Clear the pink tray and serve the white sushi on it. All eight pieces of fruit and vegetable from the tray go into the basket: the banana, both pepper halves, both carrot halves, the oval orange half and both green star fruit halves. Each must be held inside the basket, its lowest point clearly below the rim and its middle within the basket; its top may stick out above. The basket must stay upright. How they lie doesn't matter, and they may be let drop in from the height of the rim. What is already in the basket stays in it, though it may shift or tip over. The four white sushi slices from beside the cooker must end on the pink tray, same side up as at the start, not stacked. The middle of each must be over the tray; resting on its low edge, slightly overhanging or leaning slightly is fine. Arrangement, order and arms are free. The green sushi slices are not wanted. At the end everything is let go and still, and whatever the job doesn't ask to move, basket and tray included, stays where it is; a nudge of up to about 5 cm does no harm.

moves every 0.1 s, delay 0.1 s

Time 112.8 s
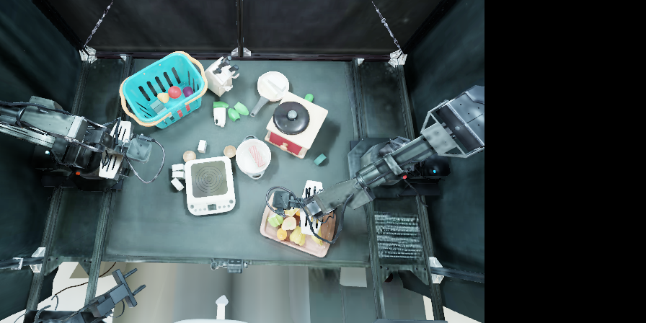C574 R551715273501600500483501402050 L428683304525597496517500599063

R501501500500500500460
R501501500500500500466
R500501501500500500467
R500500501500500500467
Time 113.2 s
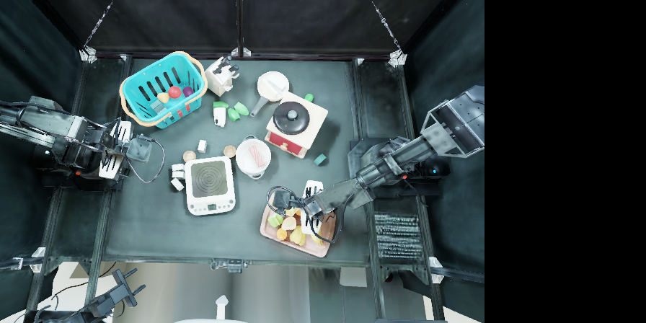C574 R552715273501600500482501402034 L428683304525597496517500599063

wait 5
R501488500
R501475500
R492459506500500502490
R480447509499500505490
R466448521500501508490
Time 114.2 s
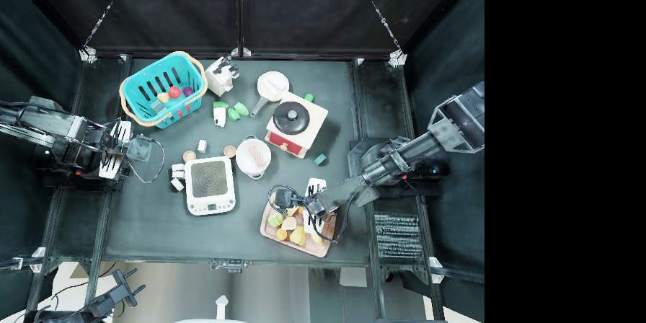C574 R552708274503600502483502401034 L428683304525597496517500599063

R456451532501502510490
R455460534501502510490
R459467531501502509490
R463471527501501509490
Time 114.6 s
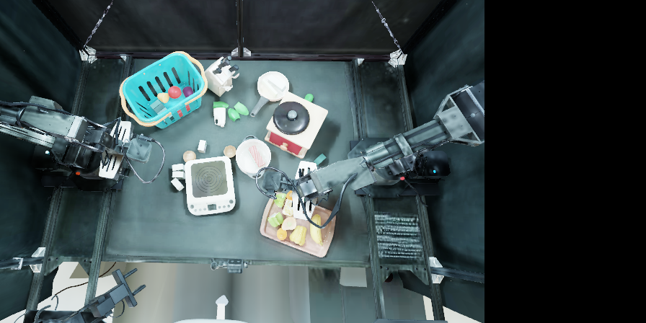C574 R540695284496600503482502402034 L428683304525597496517500599063

R472478519500501507490
R472481520501502507490
R469482523501501507490
R464479527501501509490
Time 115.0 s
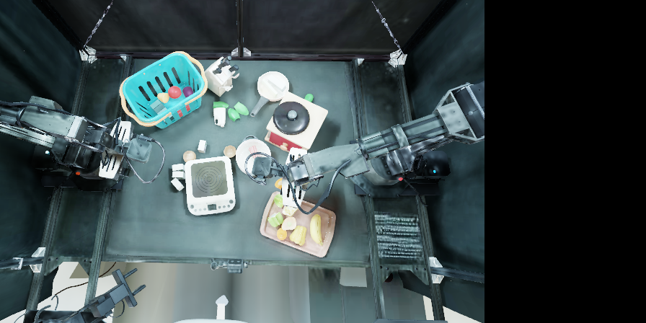C574 R532690291490599504481502402034 L428683304525597496517500599063

R471482522501502507490
R471483522501502508490
R468482523502501508490
R464481528502502509490
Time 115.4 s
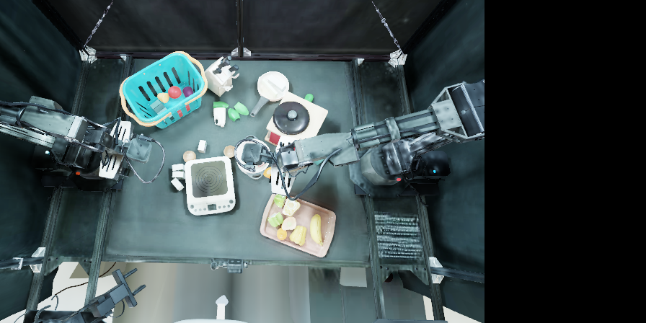C574 R523686298484599505480502402034 L428683304525597496517500599063

R471483522501502508490
R471483523501501508490
R468482524502501509490
R463480529502502510490
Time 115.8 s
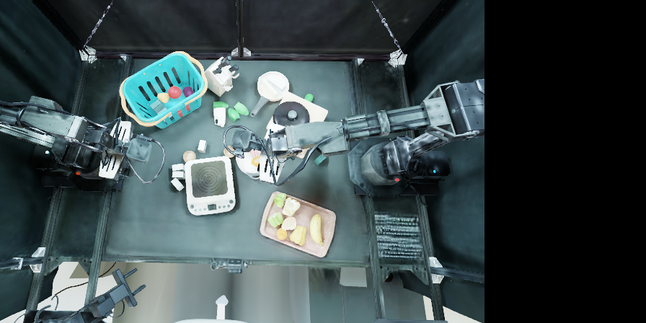C574 R514683305477597507479502402034 L428683304525597496517500599063

R472482524502502508490
R471482524502502509490
R468481525502501510490
R463479530502501511490
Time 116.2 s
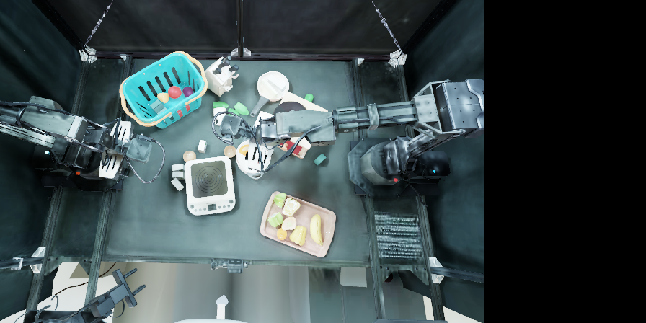C574 R505680313470595509477502403034 L428683304525597496517500599063

R471481524501502509490
R471482524502502508490
R469481525502502509490
R464479529502501511490
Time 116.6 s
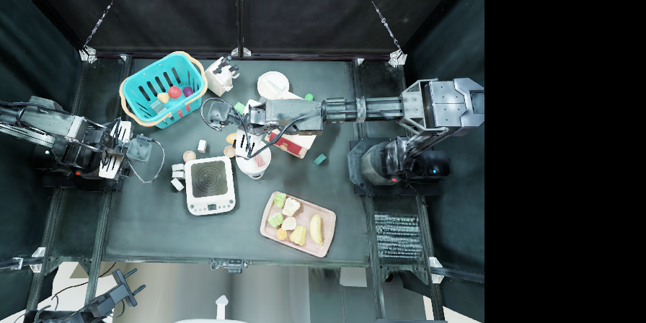C574 R496678320464593511476502403034 L428683304525597496517500599063

R472481525502502509490
R472481526502502509490
R469481526502501510490
R465479531502502511490
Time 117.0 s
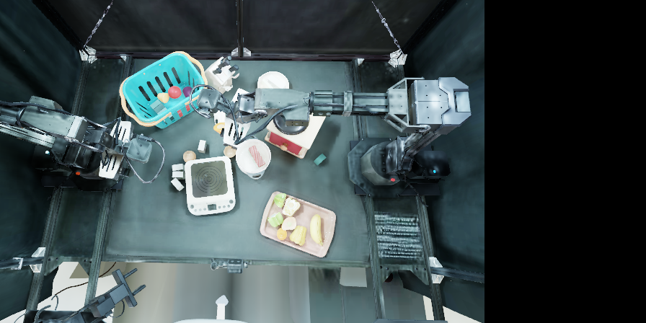C574 R487676328458590513475502403034 L428683304525597496517500599063

R472480526502502509490
R472480526502502509490
R469480527502501510490
R465480531502502511490
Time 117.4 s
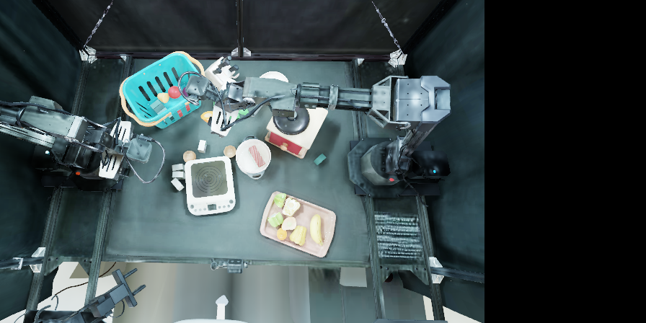C574 R477675336452586515474502403034 L428683304525597496517500599063

R474481526502502509490
R473481526502502509490
R469482528502501510490
R465483531502502510490
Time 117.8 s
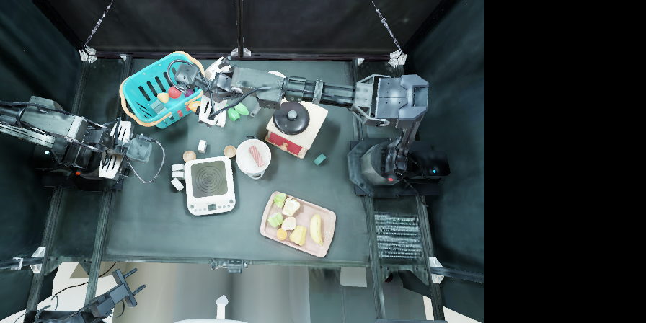C574 R468674343447583516473501404034 L428683304525597496517500599063

R474482527502502509490
R475483526502502509490
R471485527503501510490
R467488532503501510490
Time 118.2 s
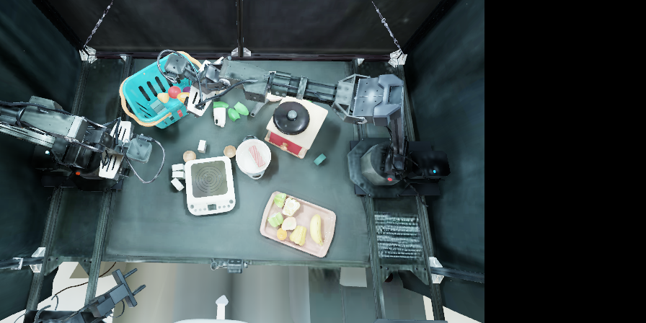C574 R459676351442579518471501404034 L428683304525597496517500599063

R476486526502502509490
R478489525502502509490
R479491523502501509490
R479493521502501508490
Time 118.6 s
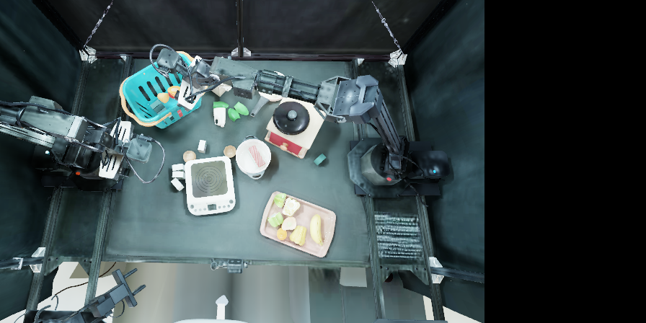C574 R450680359438576519471500404034 L428683304525597496517500599063

R482491520502502508490
R488485515502501507490
R492483511502501507490
R493484509502501507490
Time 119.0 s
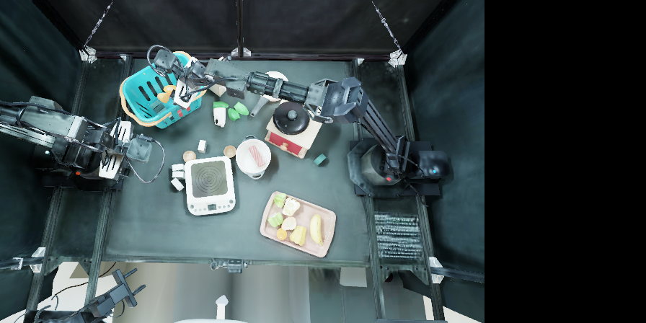C574 R446685363436574520470500405034 L428683304525597496517500599063

R494486509502501506490
R496489509502501505490
R497490509501501504490
R497489509501501504490
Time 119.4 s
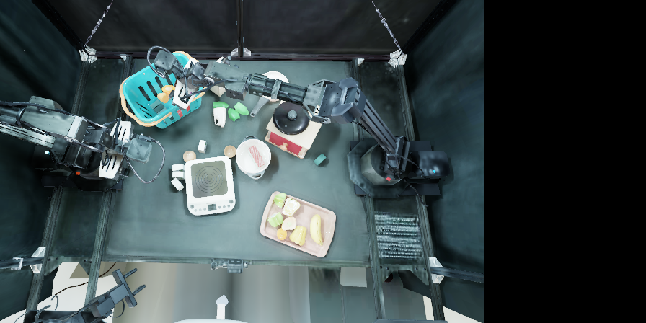C574 R444687363434572521470500405034 L428683304525597496517500599063

R497488510501501505490
R497488510502501505490
R498487507502501504522
R499486506501501503522
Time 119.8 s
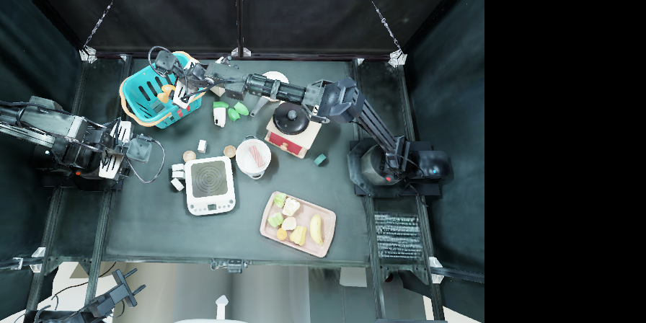C574 R443688365432571521469500405035 L428683304525597496517500599063

R500486505501501502519
R499485503
R499486502
R498486502
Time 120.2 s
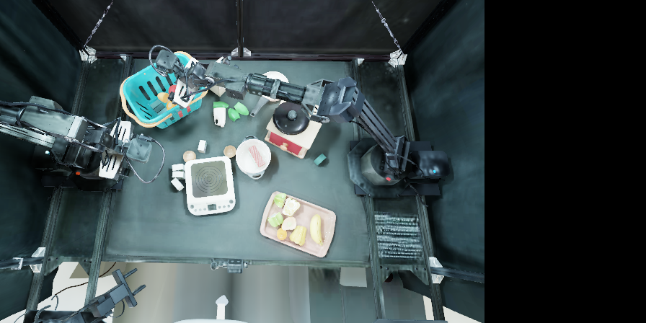C574 R443689366433571522469500405054 L428683304525597496517500599063

R498486502
R498488500
R499489501
R499490501
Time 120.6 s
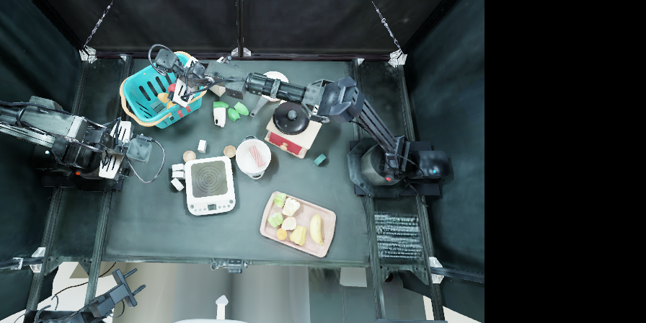C574 R443688366433570522469500405054 L428683304525597496517500599063

R499491500
R499491500
R499492500
R499493500
R499493499
R500494499
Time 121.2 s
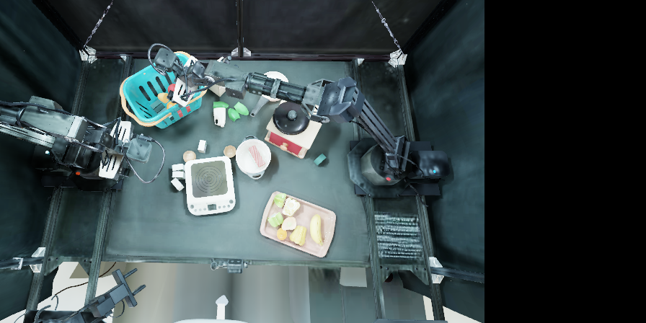C574 R443687366432570523469500405054 L428683304525597496517500599063

R500495499
R501498501
hold
hold
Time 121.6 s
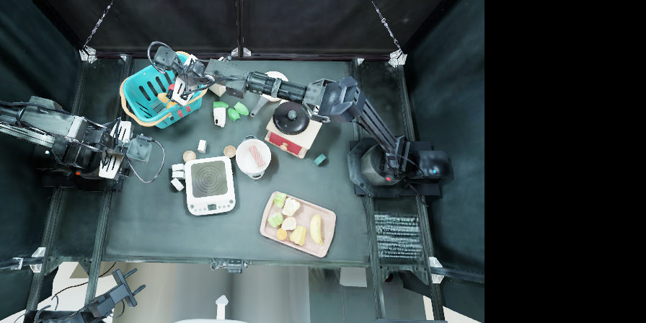C574 R443685366431569523469500405054 L428683304525597496517500599063

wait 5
R508489491499500498500
R517477484498501496500
R525477476497502494500
R528485471497502493500
R530493470497502492500
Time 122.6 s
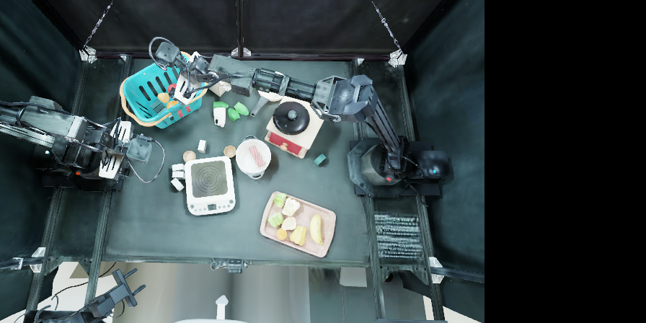C574 R449677361435572522466498406054 L428683304525597496517500599063

R522499479498501493500
R523503479498501493500
R527507477497502491500
R532508473496503490500
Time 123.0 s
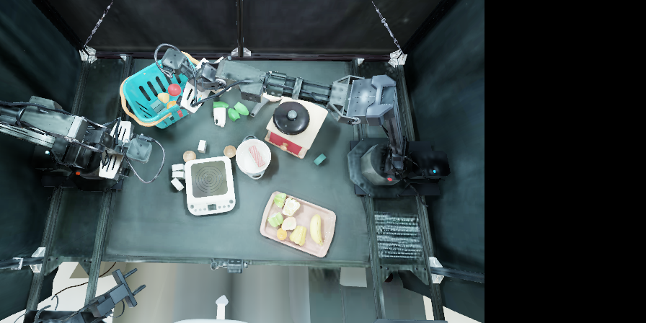C574 R457674353440577521464498407054 L428683304525597496517500599063

R524507477497501492500
R524510477497501492500
R527514476497502491500
R531514473496503489500
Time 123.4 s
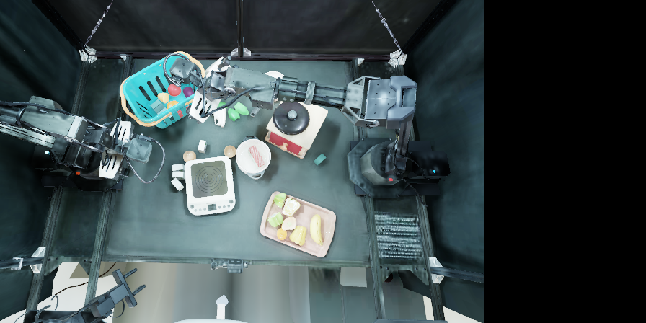C574 R466674344447583519461496408054 L428683304525597496517500599063

R524513479498502491500
R524515477497502490500
R527517476497503490500
R531518473496503489500
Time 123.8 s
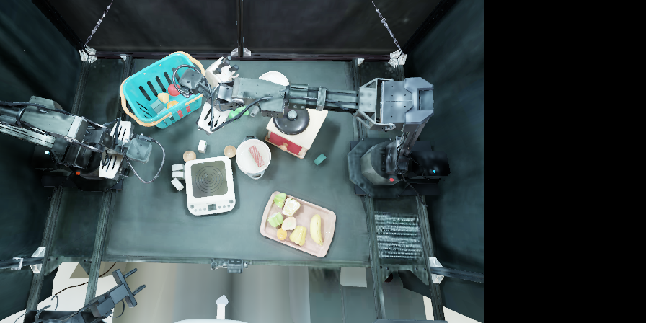C574 R475676336456588517457496410054 L428683304525597496517500599063

R524516479497501491500
R524516478497501490500
R528519477496503489500
R532520473496503488500
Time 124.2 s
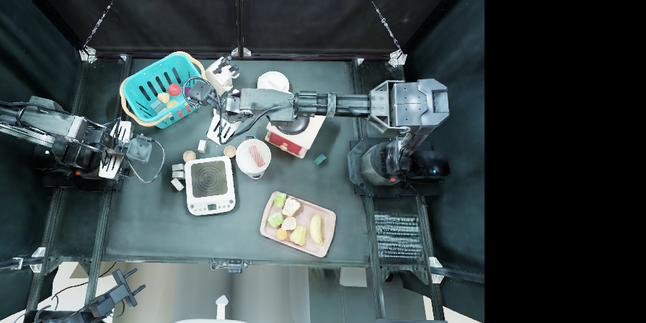C574 R484678328464592515453496412054 L428683304525597496517500599063

R524517478497502490500
R525518478497501490505
R528521477496502489505
R531521473496503488500
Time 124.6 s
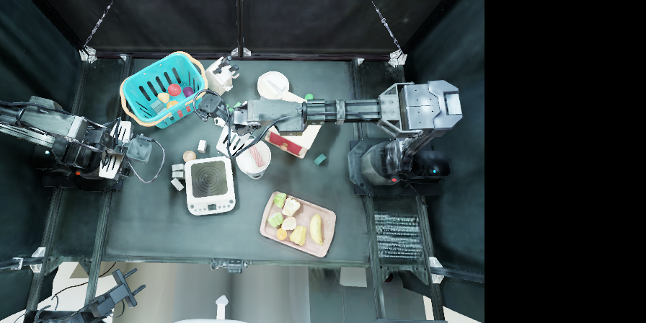C574 R493680320473596511450496414057 L428683304525597496517500599063

R524519478497501490500
R525519477497501490500
R528520476497502490500
R532522473497503489500
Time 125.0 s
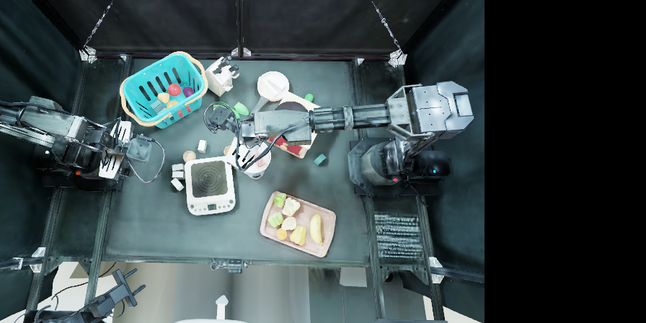C574 R501683311482598507446496416059 L428683304525597496517500599063

R525520478498501491500
R525521479498501491500
R527522479497501490500
R528523478497502490500
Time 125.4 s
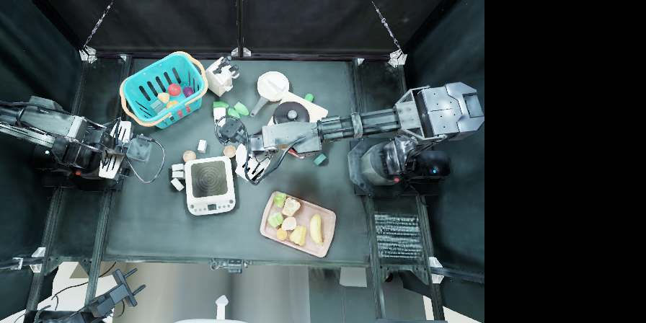C574 R510686303489599504444497417059 L428683304525597496517500599063

R525521480498501491500
R522521483499501492500
R518520487499500493500
R516519490500500494500
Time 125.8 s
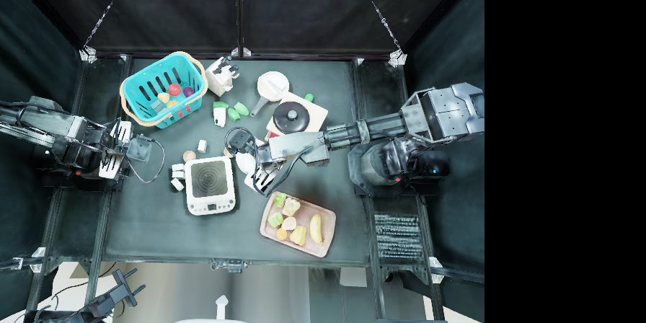C574 R517689296495600501442498419059 L428683304525597496517500599063

R513517493500500495500
R511517493500500495500
R510517494500500494500
R510516495501499494500
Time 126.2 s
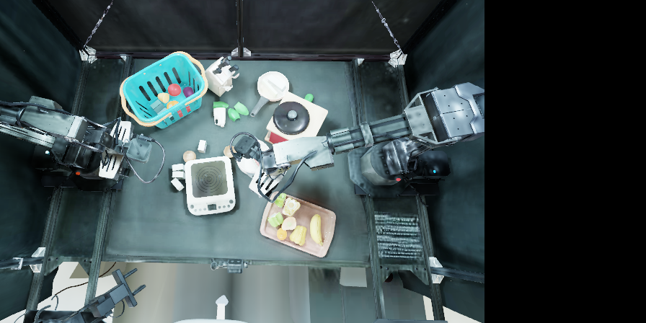C574 R520691293497600500441498419059 L428683304525597496517500599063

R510516495501499495500
R510516495501500495500
R508514497501500495500
R506513499501499496500
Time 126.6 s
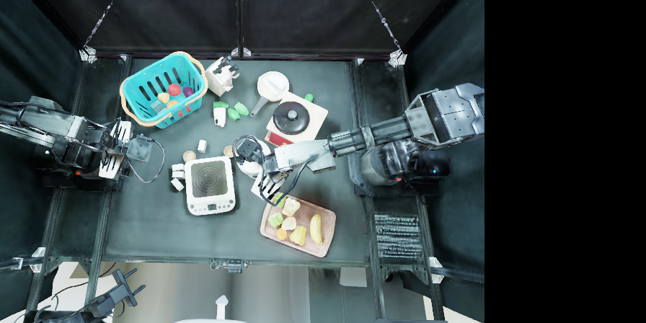C574 R522693292498600499441498420059 L428683304525597496517500599063

R505513501501499496500
R504512501501499496500
R504512501501499496500
R504512501501499496500
R504511501501499496500
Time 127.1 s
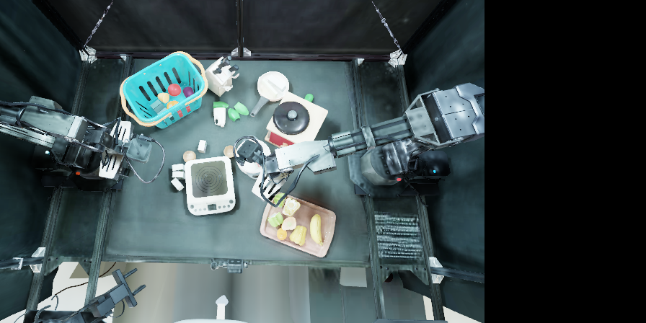C574 R523693291498600499440498420059 L428683304525597496517500599063

R503511501501499496500
R502507500
R501503500
hold
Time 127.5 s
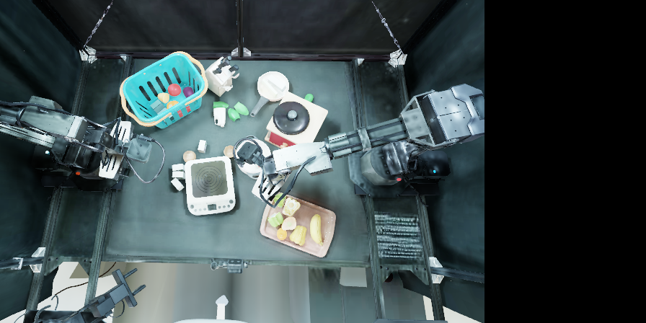C574 R523695292501600500441501419059 L428683304525597496517500599063

hold
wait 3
R510503490
R520506480
R521505479
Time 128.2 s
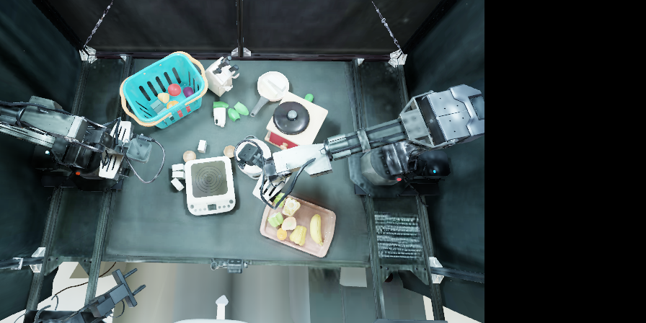C574 R526697290503600501441502419059 L428683304525597496517500599063

R517512482
R513520488
R510521491
R506521495
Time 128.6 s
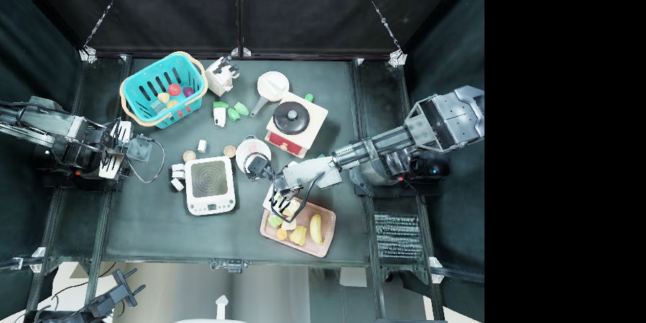C574 R531703284502600501442502419059 L428683304525597496517500599063

R503522498
R501521501
R500518501
R501511501
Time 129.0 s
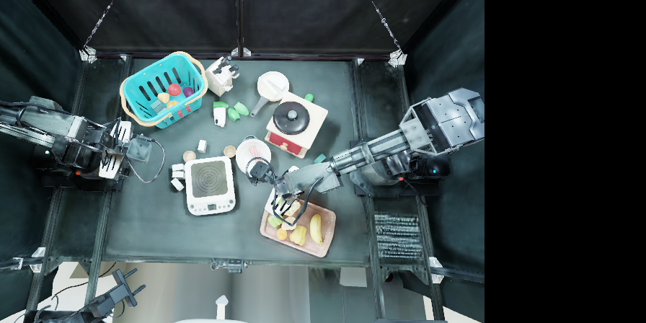C574 R532710283501600500442501418059 L428683304525597496517500599063

R501509501
R501509501
R501510501
R501510501
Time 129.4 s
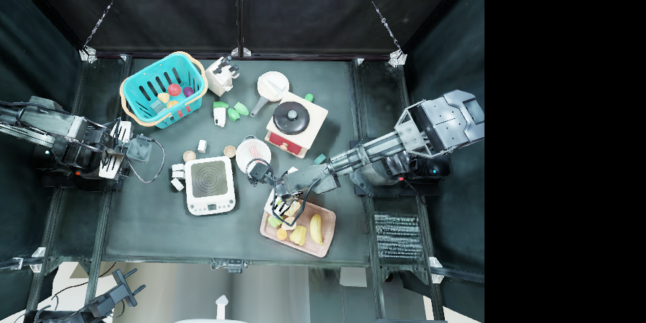C574 R532713283501600500442501418059 L428683304525597496517500599063

R502510501
R502510501
R501507501
R501503501
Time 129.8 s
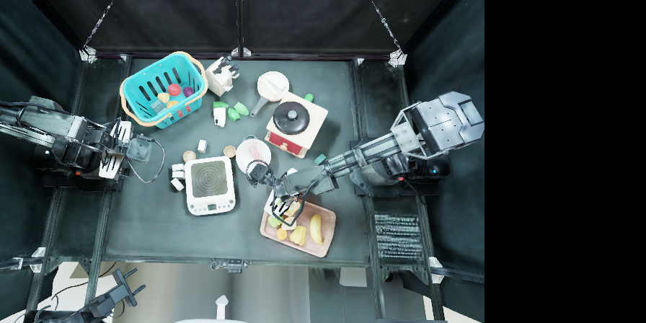C574 R532715283501600500442501418059 L428683304525597496517500599063

R502502501
R502502501
R501501501500502500460
R502501501500502500460
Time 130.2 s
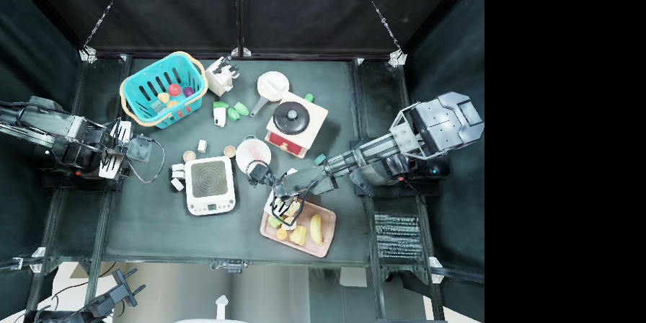C574 R532716283501600500442501418052 L428683304525597496517500599063

R501500501500501500460
R500501500500501500461
R500501500499501500462
R500501500499501500462
